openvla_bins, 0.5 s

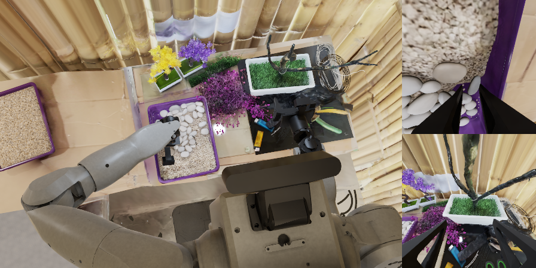R 301 -120 1222, -17 -82 55, 99 -15 7, 90. L -150 31 1376, -23 24 94, -96 8 -26, 31. Camera 1365, 2 -23 -97

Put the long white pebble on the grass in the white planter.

128 128 128 128 128 128 253 127 122 132 134 154 122 81
